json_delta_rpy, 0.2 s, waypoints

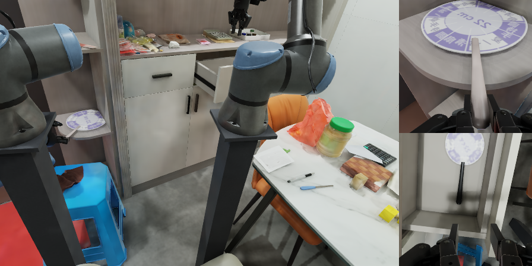R 673 -510 127, -1 0 -100, -88 -47 1, 39. L 546 380 -419, 75 -32 -58, -39 -92 1, 21. Camera -565 -3 394, 78 -24 -57, -22 -97 11

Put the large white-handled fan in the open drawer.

{"right": {"position": {"x": -0.2, "y": 0.0, "z": -0.1}, "rotation": {"roll": 0.0, "pitch": 0.1, "yaw": 0.0}}, "left": {"position": {"x": -15.1, "y": 9.5, "z": 24.4}, "rotation": {"roll": 0.0, "pitch": 0.0, "yaw": -0.8}, "grip": 0.00}}
